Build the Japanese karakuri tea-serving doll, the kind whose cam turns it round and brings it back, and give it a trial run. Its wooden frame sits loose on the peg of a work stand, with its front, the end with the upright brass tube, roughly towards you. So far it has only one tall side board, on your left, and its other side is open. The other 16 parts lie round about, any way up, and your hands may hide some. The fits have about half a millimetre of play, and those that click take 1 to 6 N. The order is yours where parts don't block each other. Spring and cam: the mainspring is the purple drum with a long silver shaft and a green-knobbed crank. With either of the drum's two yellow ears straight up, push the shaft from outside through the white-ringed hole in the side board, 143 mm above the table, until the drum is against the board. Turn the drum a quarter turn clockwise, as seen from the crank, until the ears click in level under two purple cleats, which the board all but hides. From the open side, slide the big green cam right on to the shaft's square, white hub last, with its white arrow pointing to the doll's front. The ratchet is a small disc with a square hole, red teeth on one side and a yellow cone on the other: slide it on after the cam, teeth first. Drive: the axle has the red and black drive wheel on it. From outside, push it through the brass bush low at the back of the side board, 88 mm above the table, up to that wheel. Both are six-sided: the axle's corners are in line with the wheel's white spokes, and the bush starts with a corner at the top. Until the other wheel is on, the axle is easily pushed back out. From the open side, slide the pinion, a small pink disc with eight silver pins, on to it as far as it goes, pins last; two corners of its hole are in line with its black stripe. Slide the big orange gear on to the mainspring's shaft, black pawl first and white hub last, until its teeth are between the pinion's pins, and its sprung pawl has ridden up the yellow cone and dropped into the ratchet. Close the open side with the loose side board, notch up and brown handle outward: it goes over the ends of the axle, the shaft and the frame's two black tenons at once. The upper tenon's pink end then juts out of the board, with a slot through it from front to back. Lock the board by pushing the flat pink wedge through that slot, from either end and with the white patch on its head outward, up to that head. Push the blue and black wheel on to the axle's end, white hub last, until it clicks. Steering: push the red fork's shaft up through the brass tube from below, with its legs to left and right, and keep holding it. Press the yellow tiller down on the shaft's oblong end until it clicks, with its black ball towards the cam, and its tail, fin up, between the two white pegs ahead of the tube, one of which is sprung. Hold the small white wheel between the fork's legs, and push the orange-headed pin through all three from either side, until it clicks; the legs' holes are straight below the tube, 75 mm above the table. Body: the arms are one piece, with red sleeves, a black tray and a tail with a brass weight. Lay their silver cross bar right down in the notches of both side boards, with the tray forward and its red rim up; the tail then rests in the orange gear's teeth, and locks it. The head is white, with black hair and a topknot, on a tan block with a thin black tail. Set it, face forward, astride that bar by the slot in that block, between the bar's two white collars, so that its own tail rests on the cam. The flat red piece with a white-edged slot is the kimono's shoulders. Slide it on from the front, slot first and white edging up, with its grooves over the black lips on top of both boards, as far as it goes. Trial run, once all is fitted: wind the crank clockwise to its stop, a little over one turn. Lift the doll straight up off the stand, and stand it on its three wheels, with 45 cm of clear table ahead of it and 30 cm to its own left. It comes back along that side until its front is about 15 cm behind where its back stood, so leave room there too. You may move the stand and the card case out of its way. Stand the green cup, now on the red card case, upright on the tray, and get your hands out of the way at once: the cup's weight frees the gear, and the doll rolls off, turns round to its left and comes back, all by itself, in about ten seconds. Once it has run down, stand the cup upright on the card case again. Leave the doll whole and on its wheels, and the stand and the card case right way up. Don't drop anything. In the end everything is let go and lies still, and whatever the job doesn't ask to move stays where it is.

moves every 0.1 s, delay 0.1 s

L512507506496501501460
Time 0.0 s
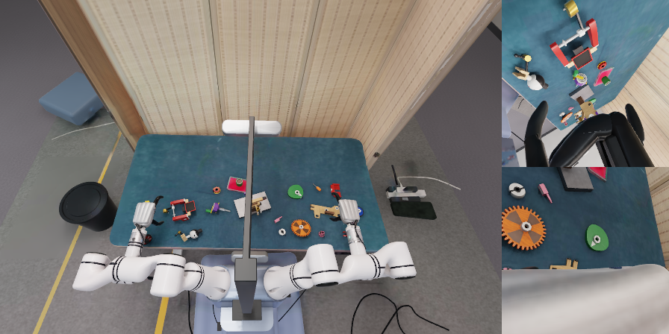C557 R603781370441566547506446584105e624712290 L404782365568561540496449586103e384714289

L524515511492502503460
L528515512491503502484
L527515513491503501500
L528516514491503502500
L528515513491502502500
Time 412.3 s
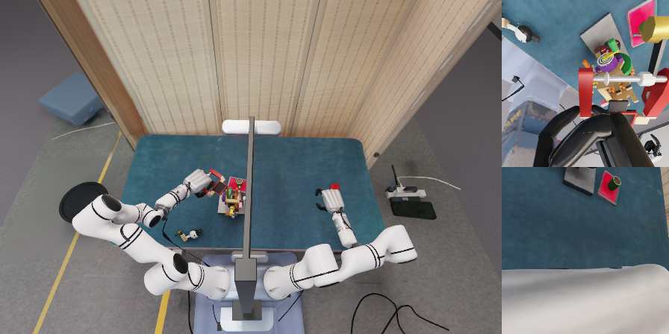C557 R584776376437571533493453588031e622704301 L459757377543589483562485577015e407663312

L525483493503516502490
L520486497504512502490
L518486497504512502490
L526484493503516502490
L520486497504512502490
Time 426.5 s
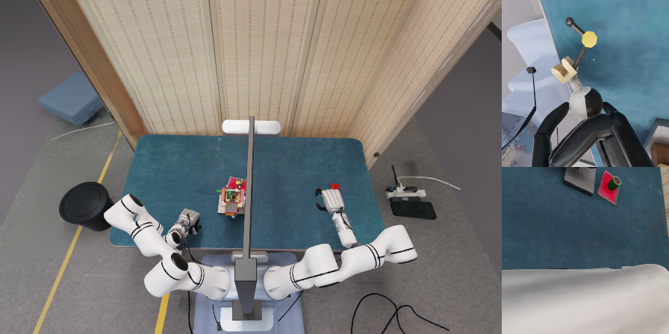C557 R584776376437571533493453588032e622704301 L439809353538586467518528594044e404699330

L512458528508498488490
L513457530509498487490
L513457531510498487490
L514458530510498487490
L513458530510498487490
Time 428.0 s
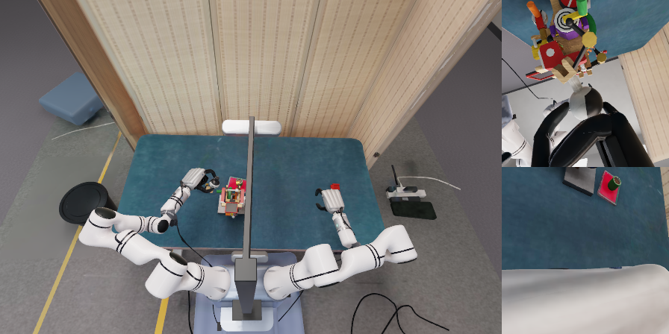C557 R584776376437571533493453588032e622704301 L467755387594534498513469594044e393694315

L526485504508504483490
L525486504509504484490
L525488503509503484490
L522497498510502487490
L519506494511502489490
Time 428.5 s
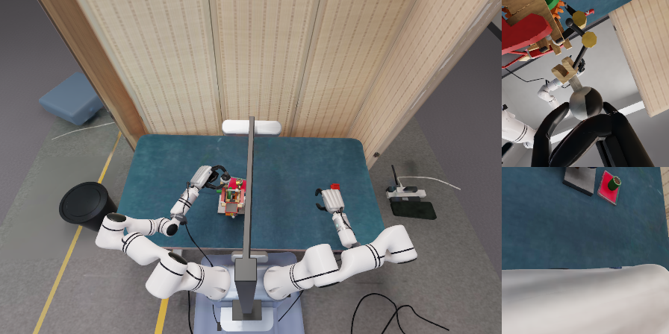C557 R584776376437571533493453588032e622704301 L480749388600508495508452587044e394712318

L511506495506501493490
L507508494504499497490
L504508494505499499490
L504510493504500499490
L502507495504499498490
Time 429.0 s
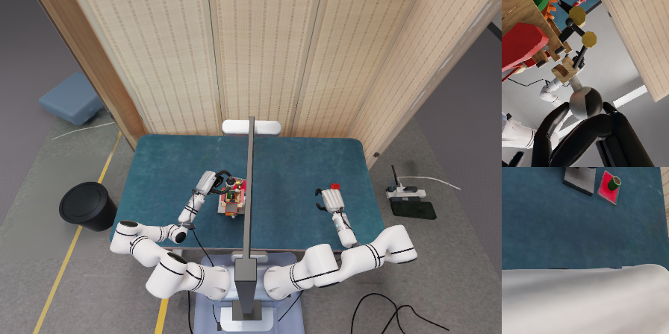C557 R584776376437571533493453588032e622704301 L483754385600502495505444583044e398725318

L502506496503499498490
L503505496503500499490
L502506496
L502505496503500499490
L501504497503499499490
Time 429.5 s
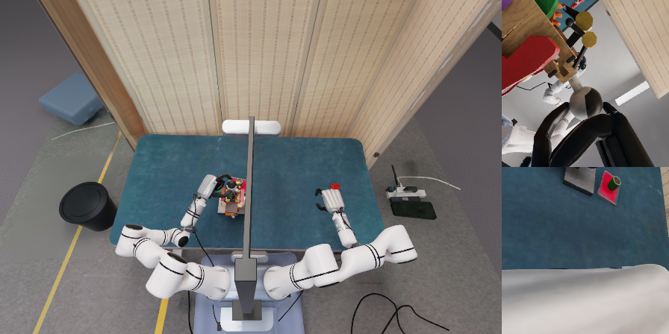C557 R584776376437571533493453588032e622704301 L484757383600501496504440580044e400731317

L501502498
hold
hold
hold
L499501501502500499490
L499503502503500498490
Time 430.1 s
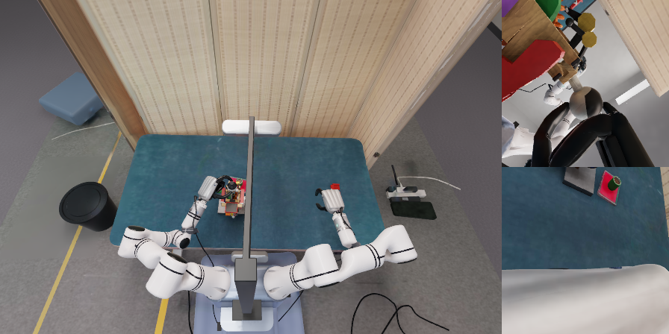C557 R584776376437571533493453588033e622704301 L484758383600500497502437578044e401734316

L500506502
L501507502
L501505501
L501505501
L501506501
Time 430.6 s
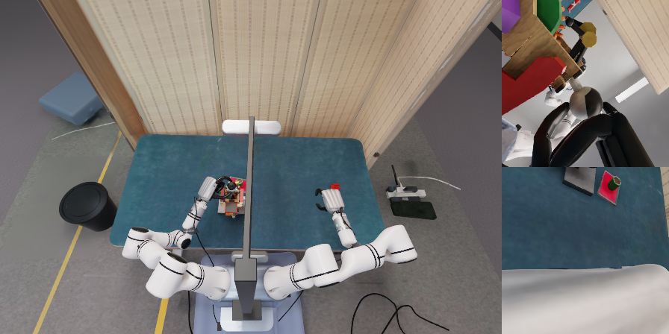C557 R584776376437571533493453588033e622704301 L484761384600499497501436577044e403737316

L501505501
L501504501
L501506502
L501506502
L500506501
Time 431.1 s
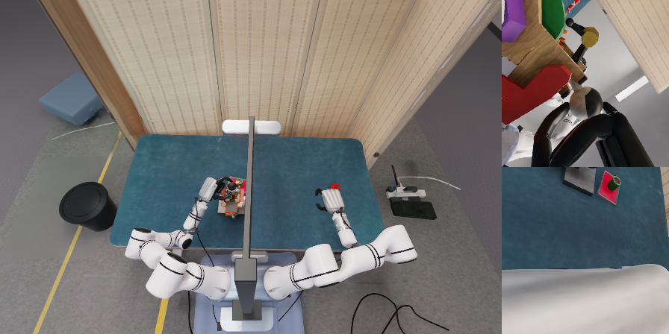C557 R584776376437571533493453588033e622704301 L484762384600497496501435576044e405739317

L500505501
L500505501
L500505501
L500505501
L500505501
L500505501
L500505501
L500506501
L501506501
L501506501
L500506501
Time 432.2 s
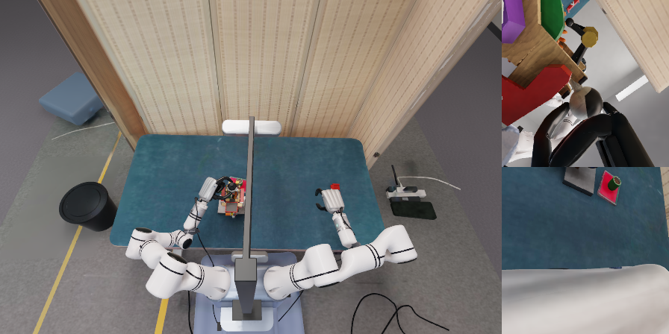C557 R584776376437571533493453588033e622704301 L484762384600497497501435576044e405739317

L500506501
L500506501
L500506501
L500506501
L500506501
L500506501
L500507501
L500507501
L501507501
L501507501
L500507501
L500507501
L500507501
L500507501
L500507501
L500507501
L501508501
L501508501
L500508501
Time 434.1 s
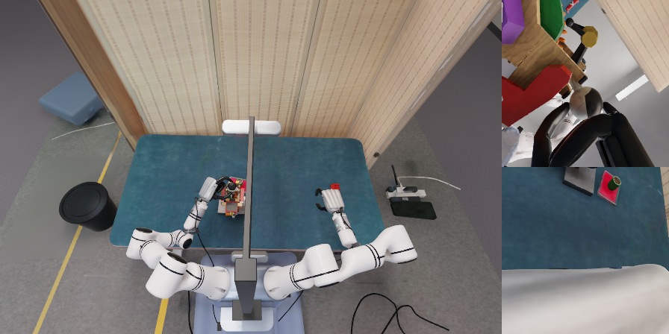C557 R584776376437571533493453588033e622704301 L484762385600497497501435576044e406740317

L500508501
L501508501
L501508501
L500508500
L500508500
L500508501
L500508501
L500508501
L501509501
L501509501
L501509500498500502490
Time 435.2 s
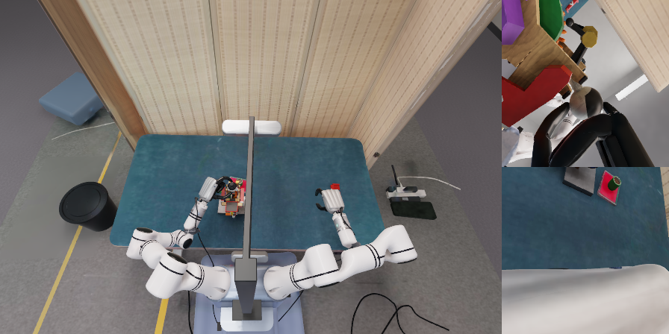C557 R584776376437571533493453588033e622704301 L484762385600497497500434576044e406740317

L500509500498500502490
L500509500498500502490
L500509500498500502490
L500509501498500502490
L500509501498500502490
L501509500498500502490
L501509501498500502490
L501510501497500502490
L500510501497500502490
L500509501497500502490
L501509500497500502490
L501510500498500502490
L501510500498500502490
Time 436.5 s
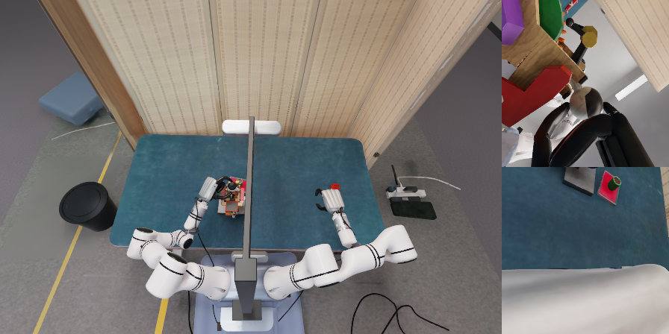C557 R584776376437571533493453588033e622704301 L484762385600497497500434575044e406740317

L500509500498500502490
L500509500497500502490
L501510500497500502490
L501510501497500502490
L500509501498500502490
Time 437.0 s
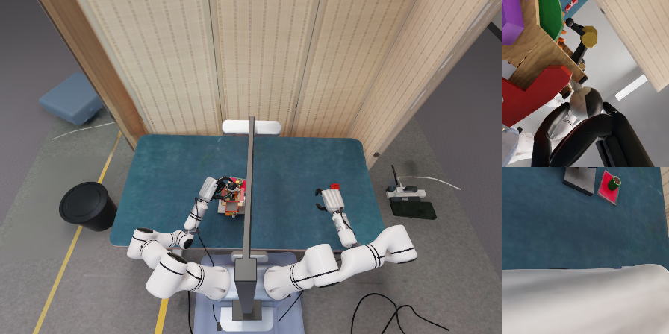C557 R584776376437571533493453588033e622704301 L484762385600496497500434575044e406740317

L500510501498500502490
L501511501498500503490
L501510501497500503490
L501510501497500502490
L500510500497500502490
L500510500498500502490
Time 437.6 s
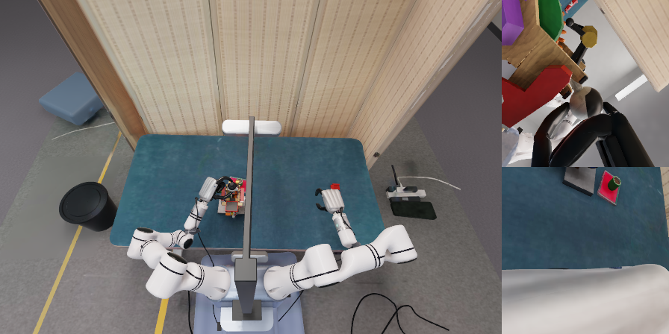C557 R584776376437571533493453588033e622704301 L484762385600496497500434575044e406740317

L501510500498500502490
L500510500497500502490
L500510501497500503490
L501510500497500503490
L501510500497500502490
L500510501498501502490
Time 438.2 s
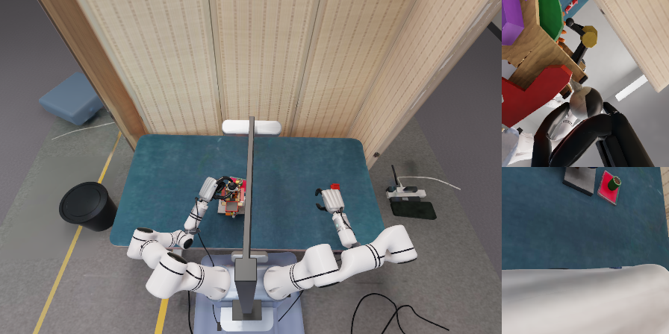C557 R584776376437571533493453588033e622704301 L484762385600497497500434575044e406740317

L500510501498501502490
L501510500498500503490
L501510500497500502490
L500510500497500502490
L500510500497500502490
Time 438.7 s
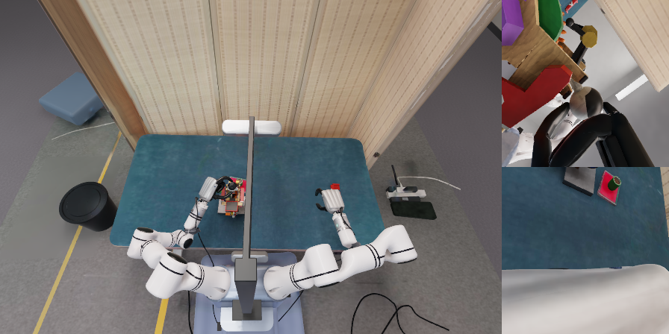C557 R584776376437571533493453588033e622704301 L484762385600497497500434575044e406740317

L501511500497500502490
L501511500498500502490
L501511500498500502490
L501511500497500503490
L500500500500500500490
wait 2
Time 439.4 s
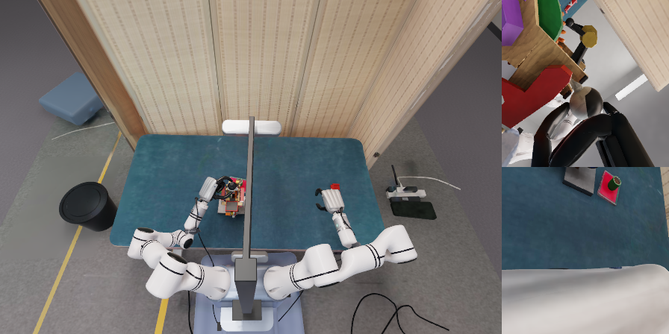C557 R584776376437571533493453588033e622704301 L484762385600496497500434575044e407740317

hold
hold
R509508509498502496540
R518517517495503492540 L500501499498500500490
R522520521494504490540 L499501498
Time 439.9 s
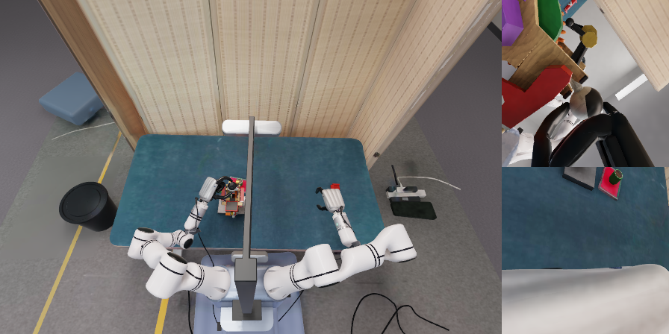C557 R587779379441574532493456589059e622703302 L484762385600496497500434575044e407740317

R514512513496502493528
R513511513496502494514 L499501499498500499516
R519517518495503492505 L499501499498500499516
R522519521494504491500 L499501499498500499513
R513512513496502494500 L500500499499500499505
